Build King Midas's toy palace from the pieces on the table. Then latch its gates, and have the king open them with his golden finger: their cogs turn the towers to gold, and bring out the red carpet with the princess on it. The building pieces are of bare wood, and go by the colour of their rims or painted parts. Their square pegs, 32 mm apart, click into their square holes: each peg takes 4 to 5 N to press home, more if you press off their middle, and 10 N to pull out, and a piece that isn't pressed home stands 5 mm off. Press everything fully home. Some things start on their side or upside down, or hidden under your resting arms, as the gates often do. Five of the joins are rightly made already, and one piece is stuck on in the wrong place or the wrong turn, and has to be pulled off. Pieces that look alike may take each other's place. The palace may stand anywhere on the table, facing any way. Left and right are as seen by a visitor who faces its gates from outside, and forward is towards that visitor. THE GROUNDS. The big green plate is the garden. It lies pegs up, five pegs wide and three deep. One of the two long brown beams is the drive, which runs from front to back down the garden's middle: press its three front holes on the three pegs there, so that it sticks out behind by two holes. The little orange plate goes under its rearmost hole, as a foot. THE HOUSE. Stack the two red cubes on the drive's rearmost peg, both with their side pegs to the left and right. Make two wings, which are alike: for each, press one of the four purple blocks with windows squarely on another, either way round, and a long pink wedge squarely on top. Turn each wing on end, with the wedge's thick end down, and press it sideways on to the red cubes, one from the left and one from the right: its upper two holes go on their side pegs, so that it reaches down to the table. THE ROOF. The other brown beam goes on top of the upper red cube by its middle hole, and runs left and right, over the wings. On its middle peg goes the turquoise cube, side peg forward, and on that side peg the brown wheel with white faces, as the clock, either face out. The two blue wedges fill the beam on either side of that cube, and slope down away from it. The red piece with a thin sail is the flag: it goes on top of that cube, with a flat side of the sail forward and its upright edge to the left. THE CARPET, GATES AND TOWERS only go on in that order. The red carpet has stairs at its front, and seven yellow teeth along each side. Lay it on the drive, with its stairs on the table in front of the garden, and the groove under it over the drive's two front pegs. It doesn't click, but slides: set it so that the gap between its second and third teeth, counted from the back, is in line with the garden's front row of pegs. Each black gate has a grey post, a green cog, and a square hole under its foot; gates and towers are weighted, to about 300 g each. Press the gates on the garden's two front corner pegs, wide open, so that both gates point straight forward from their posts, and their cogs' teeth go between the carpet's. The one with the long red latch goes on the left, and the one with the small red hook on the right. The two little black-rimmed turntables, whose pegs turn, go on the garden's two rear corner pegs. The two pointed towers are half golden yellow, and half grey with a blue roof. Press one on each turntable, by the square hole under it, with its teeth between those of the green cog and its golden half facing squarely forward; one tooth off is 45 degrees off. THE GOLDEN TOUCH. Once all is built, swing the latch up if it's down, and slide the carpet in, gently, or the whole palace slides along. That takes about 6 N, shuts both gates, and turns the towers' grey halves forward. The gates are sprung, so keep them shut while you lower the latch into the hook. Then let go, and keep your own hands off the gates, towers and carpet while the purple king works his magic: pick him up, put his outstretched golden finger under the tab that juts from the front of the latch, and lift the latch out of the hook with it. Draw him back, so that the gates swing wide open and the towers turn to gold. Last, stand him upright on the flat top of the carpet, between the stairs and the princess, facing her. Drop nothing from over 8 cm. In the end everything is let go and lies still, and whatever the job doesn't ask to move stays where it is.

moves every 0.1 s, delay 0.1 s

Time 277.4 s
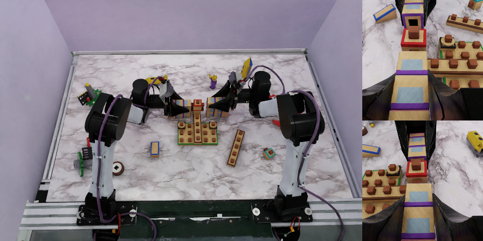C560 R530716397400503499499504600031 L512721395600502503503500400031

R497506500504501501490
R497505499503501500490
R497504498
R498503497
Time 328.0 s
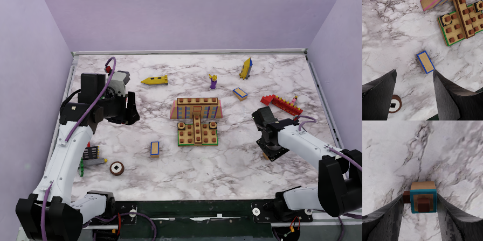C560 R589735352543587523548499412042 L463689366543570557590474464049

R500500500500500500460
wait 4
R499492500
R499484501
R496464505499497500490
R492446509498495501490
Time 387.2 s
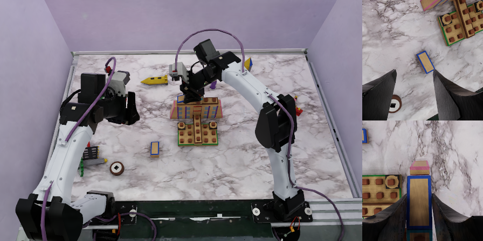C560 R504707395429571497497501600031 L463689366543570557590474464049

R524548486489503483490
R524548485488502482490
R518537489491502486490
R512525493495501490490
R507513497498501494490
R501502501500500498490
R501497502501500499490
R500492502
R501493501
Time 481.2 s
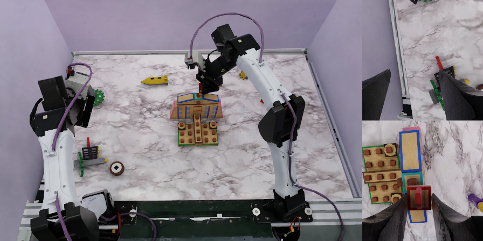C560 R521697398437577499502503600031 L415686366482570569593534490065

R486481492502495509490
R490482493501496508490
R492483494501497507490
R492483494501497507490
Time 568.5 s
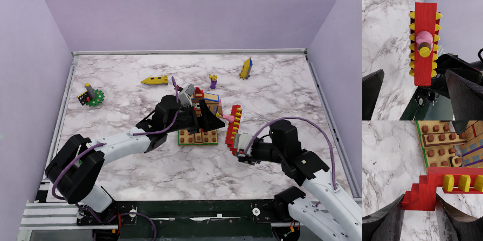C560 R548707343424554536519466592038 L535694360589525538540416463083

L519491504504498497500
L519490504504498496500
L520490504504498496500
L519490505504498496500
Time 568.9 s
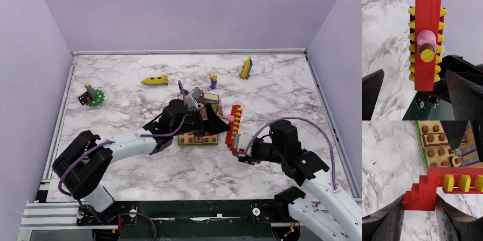C560 R548707343424554536519466592038 L540697359589526538540416463083

L514487506504499496500
L514486505503499496500
L513485506503499496500
L514486505503499496500
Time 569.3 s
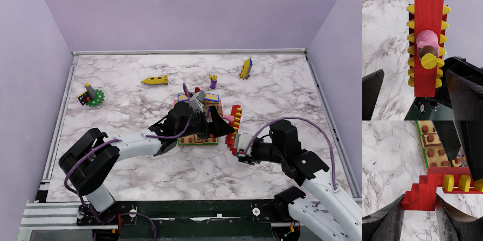C560 R548707343424554536519466592038 L543699358589526538540416463083

L512487504503499496500
L511488504503499497500
L511487505503499496500
L512488505503499496500
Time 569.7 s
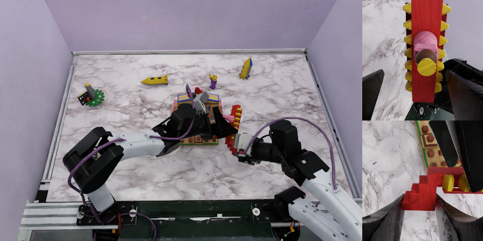C560 R548707343424554536519466592038 L546700358589525538540416462083

L512488504503499496500
L510487504503499497500
L508484505503499497500
L506482506503499496500
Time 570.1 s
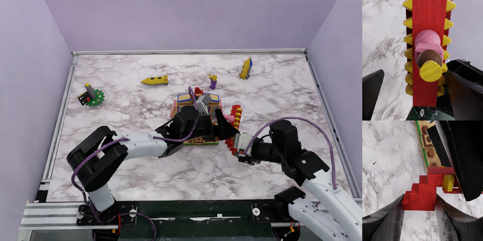C560 R548707343424554536519466592038 L547702357589525538540416462083

L505483507503499496500
L505485506503500497500
L505485506502500497500
L505486505502500497500
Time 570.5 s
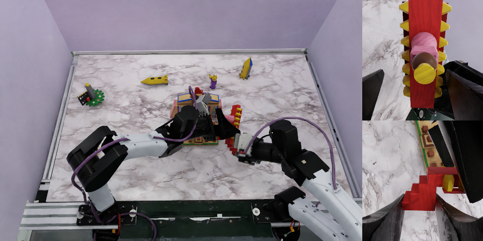C560 R548707343424554536519466592038 L548701357589524539539416462083

L504486506502500497500
L504487506502499497500
L504487506502499497500
L504487506502499497500
L504487505502500498500
L504487505502500498500
L503488505502500498500
L502491504
L502493504
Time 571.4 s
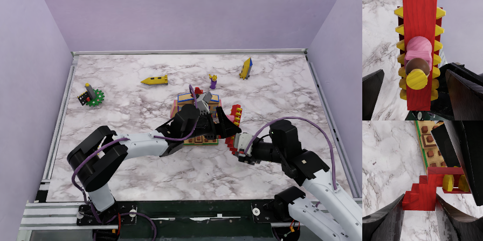C560 R548707343424554536519466592038 L548699358589523539538416462083

L502493503
L502493504
L502493504
L502492504
L502493504
L501492504
L501493504
L502492504
L502492503
L503491505503498498500
L504489506504497497500
L504489506504497497500
L504490504503498498500
L503492503
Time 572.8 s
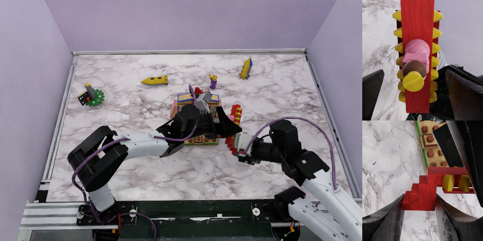C560 R548707343424554536519465592038 L549698359589521541538416461083

L502493503
L502493503
L502493502
L502493502
L502493502
L502493502
L502493502
L502493502
L502493502
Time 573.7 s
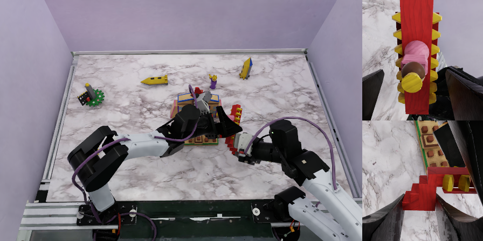C560 R548707343424554536519465592038 L549698359589521541538416461083

L502495501
L501498501
hold
hold
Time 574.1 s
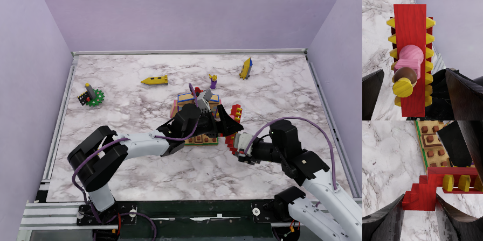C560 R548707343424554536519465592038 L550697359589520542537416460083

hold
L500500500500500500460
L500500500500500500460
L500501500500500500460
L500500499500500500460
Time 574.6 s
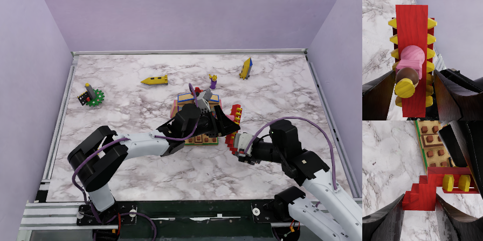C560 R548707343424554536519465592038 L550697360588520542538416460050

L500500499500500500460
L500500499500500500460
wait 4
R500500500500499500518
R501500500500500500518
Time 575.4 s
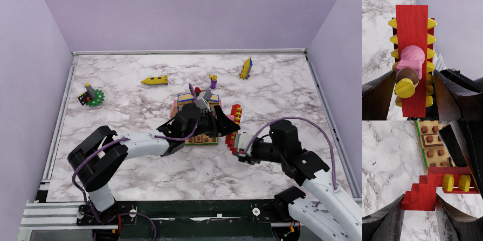C560 R548707343424554536519465592038 L550697360588520542538416460050

R500500500500499500518
hold
R501502499 L498500502
R501502499 L498500502
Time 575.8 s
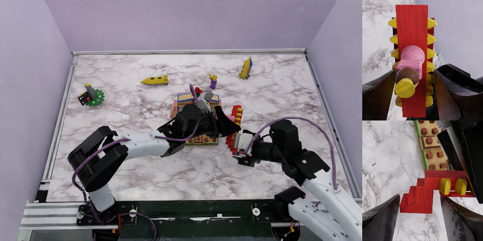C560 R547706343423553536518464592055 L550697359589520542538416460050

R501502499 L498500502
R502497498
R503492497
R504489495
R505489493
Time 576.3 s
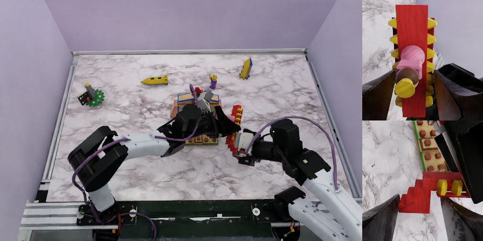C560 R547704343423552536518464591055 L550697359589520542538416460050

R506489492
R506488491
R506488491 L495504500497498506490
R506488490 L491508500493495512490
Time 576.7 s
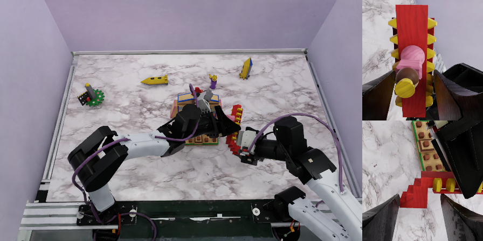C560 R548699342423553536518464592055 L550696359588520542538416460050

R507487489 L485510499491492518490
R509489486496501498500 L482503500491490520490
R514485481494502497500 L481497500493489519490
R518479478493504496500 L481499499493490520490
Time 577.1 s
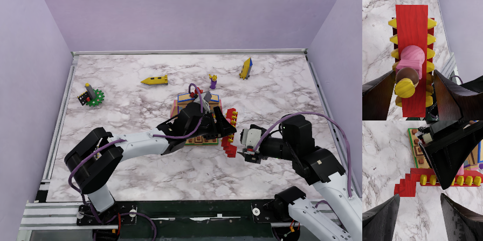C560 R549691341422550538518460590055 L546701359581538545553420471050

R517484480492504496500 L483503499494492517490
R521497493489510495500 L480508498494492519490
R525512507484516493500 L478508497494491521490
R529519521482521492500 L476505496494491523490
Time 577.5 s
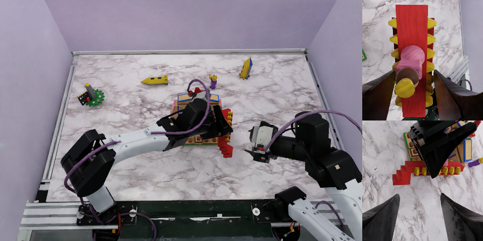C560 R553680339424549542523459588055 L542703359569554548568429481050

R529521529482524492500 L475503497495491524490
R529522532483526493500 L473508497495491526490
R530519532485527494500 L470515496494491528490
R531514534487528495500 L469521495494491531490
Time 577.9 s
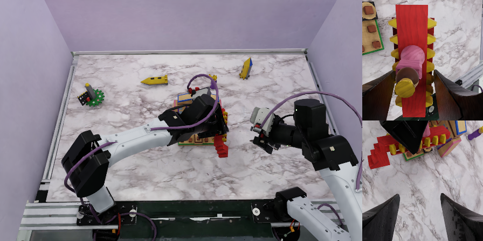C560 R559684348436559549538470587055 L538701359555567550581442488050

R531511536489529495500 L467524494494491532490
R531510538490530495500 L465522494495492532490
R531510538491530495500 L464518494496492532490
R530509536492529496500 L464518495497493532490
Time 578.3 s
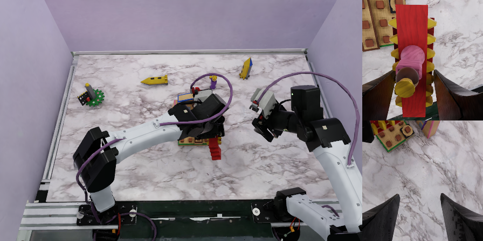C560 R566687360451568554557477579055 L532705358534580550593464495050

R529507533494527496500 L464518496498493532490
R524506525496523497500 L467526496499495528490
R520505518497518497500 L471531496499495523490
R517504511497515498500 L475530497500496518490
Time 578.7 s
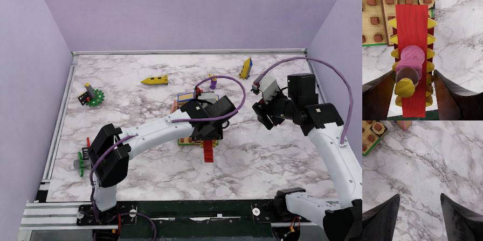C560 R572689370465573559571480567055 L527710357513586549599487498050

R514503507498511498500 L481523498500496514490
R511503504498509498500 L482522497500497511490
R509504501498507498500 L485522497500497509490
R508504501498506499500 L486521497500498508490
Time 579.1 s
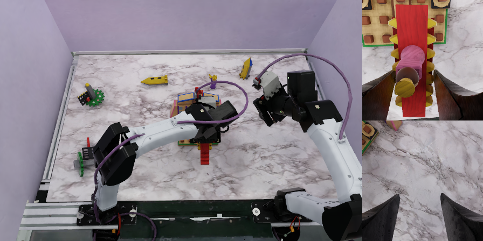C560 R574689372470573561576479562055 L524715357505587549600494499050

R507504500498505499500 L489519499500498506490
R506504500498504499500 L491515500501498505490
R507504500498504499500 L491515500501498505490
R507504500498504499500 L490516499501498506490
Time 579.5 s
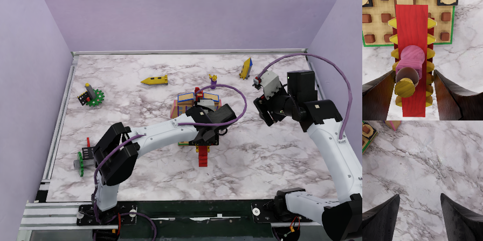C560 R574689372471573561576479561055 L523718357504587549600496499050

R507505500498504499500 L490517499501498506490
R506505499498504499500 L490516499501498506490
R506505499498504499500 L491513499500498506490
R506504499498504499500 L491511499500498506490
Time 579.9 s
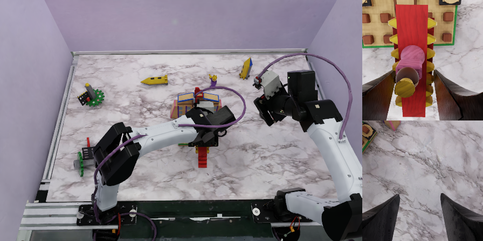C560 R574689372471573561576479561055 L523720357504587549600496499050

R506504499498504499500 L491510499500498506490
R506504499498504499500 L491508499501498505490
R506504499498504499500 L491508499501498505490
R506504499498504499500 L491508499501498505490
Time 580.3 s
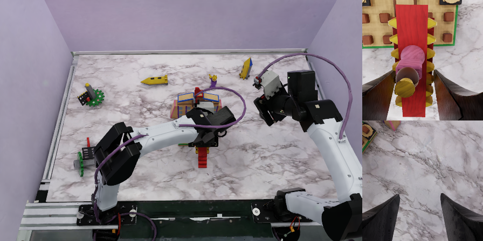C560 R574689372471573561576479561055 L523721357504587549600496499050

R505504499498504499500 L490508499500498506490
R504504499498503499500 L490508499500498506490
R503504499 L490507499500498506490
R502503499 L490508499500498506490
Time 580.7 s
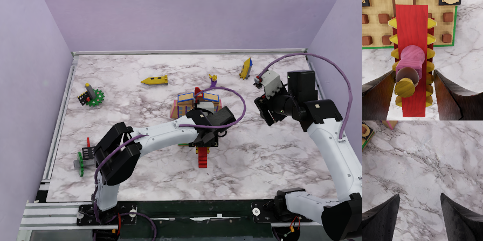C560 R575689372473574562578479559055 L523721357504587549600496499050

R502503498 L490507499500498506490
R502502498 L490507499500498506490
R502502498 L490507499500498506490
R501502498 L490507499500498506490
R501502498 L490507499500498506490
R501502498 L490507498500498506490
R501502498 L492505498500498505490
R501502498 L494503498500499503490
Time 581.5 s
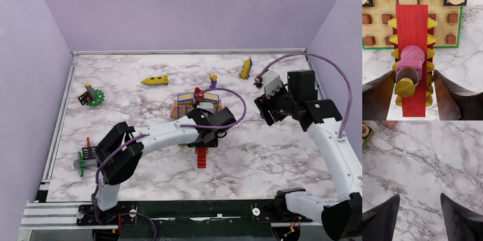C560 R575689372473574561578479559055 L522723357501587549600499500050

R501502498 L496501498
R501502498 L496501499
R501502498 L496501499
R500502498 L496501499
R500502498 L497501499
R500502498 L496501499
R500502498 L497501498
R500502498 L497504498501499501490
R500502498 L496507498503498502490
R500502498 L497509498504498502490
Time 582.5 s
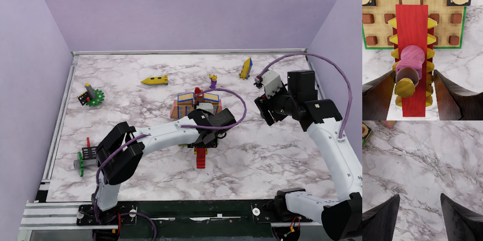C560 R576689372474574562578479559055 L521723357499587550600500501050

R500502499 L500509500504499500490
R500502499 L502508502504499497490
R500502499 L502506504503499497490
L503502503503499497490
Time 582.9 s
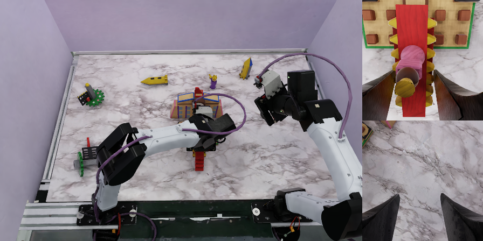C560 R576689372474574561578479559055 L520727355497586551600502502050

L504497504503499497490
R500502499 L504497504502499497490
L502497502
L502497502
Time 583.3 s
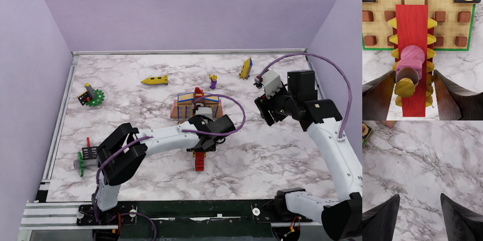C560 R576689372474574561578479559055 L521727356498585552600501502050

L501497502
L501497502
L501498502
L501498502
L501497502
L501498501
L501498501
L501498501
L501497501
L501498501
L501498501
L501498501
L500498501
L500498501
L500498501
L500497501
L500497501
L500497501
L500497501
L501497501
L500499501
L500500501500500500490
L500501501
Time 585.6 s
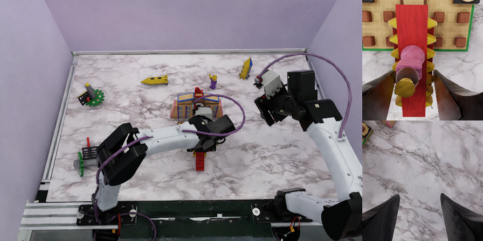C560 R576690372474575561578480559055 L521728356498585553600501502050

L500501501
L500503500500500501490
L500505500
L499507500499500502490
L499509500
L498510500498500503490
L498512499498500504490
L499513500499500502490
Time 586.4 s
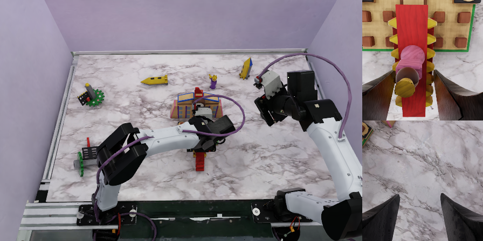C560 R576690372474575561578480559055 L521729356498585552600501502050

L501512501501500499490
L501509501
L501506501
L501504501
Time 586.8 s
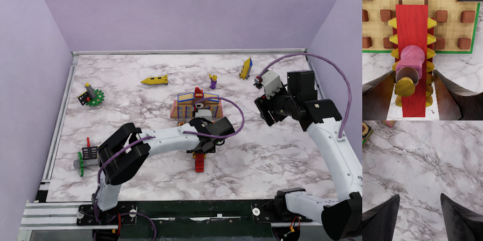C560 R576690372474575561578480559055 L521731356498585552600501502050

L500504501
L500504501
L501504501
L501504501
L501504501
L500504501
L500504501
L500504501500500500518
L500504501500500500518
L501504501500500500518
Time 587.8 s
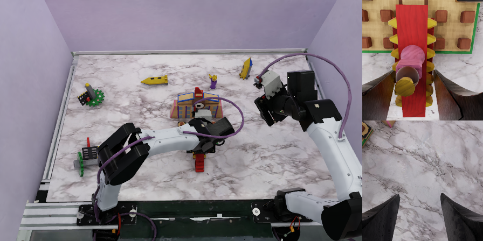C560 R576690372474575561578480559055 L521731356499585553600500502058

L500503500
L499502500
L499502500
L498503499
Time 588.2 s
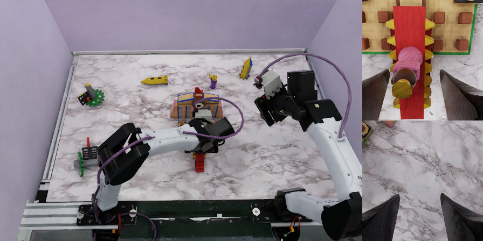C560 R576690372474575561578480559055 L521731356499585553600499502068

L500496500
L501489501
L502482501
L504475502
L504470502
L501467501
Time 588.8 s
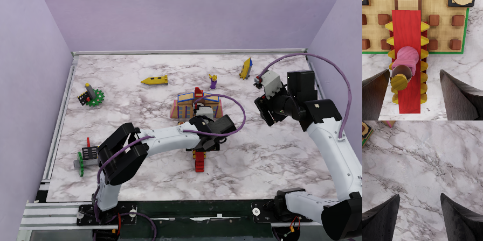C560 R576690372474575561578480559055 L523727357500584554600499502068

L498462499
L496459498499500503500
L493452497499500503500
L490447496498500503500
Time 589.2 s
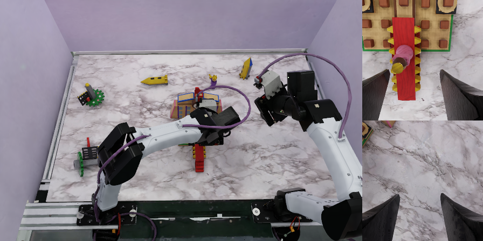C560 R576690372474575561578480559055 L525717358500584554600498502068

L473446502495502505485
L456448509493504507485
L445465513490506508489
L441477516488507507500
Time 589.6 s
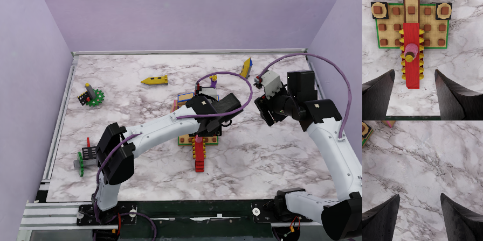C560 R576690372474575561578480559055 L520704361499585553600500502054

L447486513487509506500
L467492503489510504500
L470496502489512503500
L469497504489513502500
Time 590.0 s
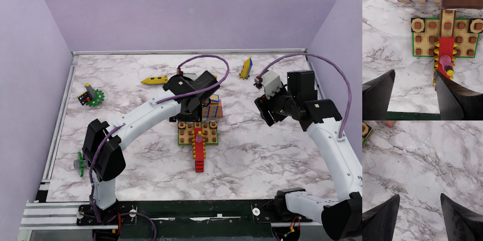C560 R576690372474575561578480559055 L505700369494588547600506501053

L461497509488513501500
L467496507491509500500
L468495506491511499500
L470496505491513498500
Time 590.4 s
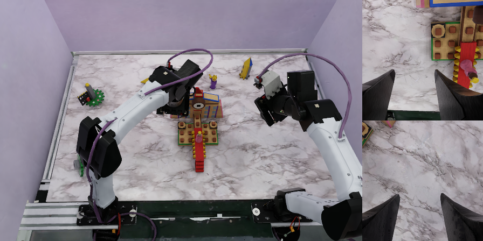C560 R576690372474575561578480559055 L494700374494591541600509496053

L466496509490514498500
L472496507492510497500
L472495507493511497500
L473495507493513496500
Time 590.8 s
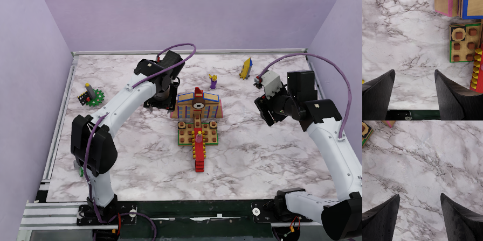C560 R576690372474575561578480559055 L483701379495593536599509490053

L468495511493514495500
L474494508495511495500
L474494510496512495500
L477493511496514494500
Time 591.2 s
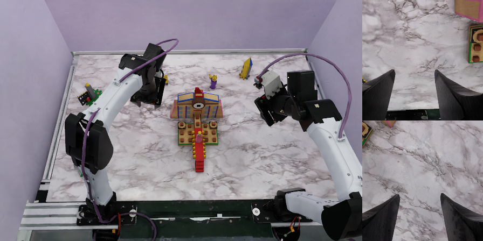C560 R576690372474575561578480559055 L472701384497595532598508484053

L472493516496515493500
L478493514497511493500
L477498515497512494500
L479501513496514493500
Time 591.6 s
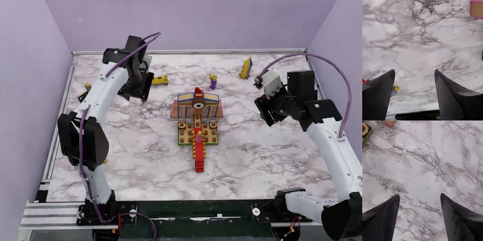C560 R576690372474575561578480559055 L462699389502595532597506478053

L474501517496515492500
L479500514497512493500
L478499514498512493500
L479499513499513492500
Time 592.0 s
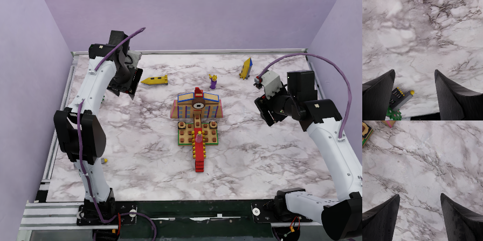C560 R576690372474575561578480559055 L452700394505595531596504472053

L474499518499514491500
L479500514499511492500
L478500514500512492500
L480500513501513492500
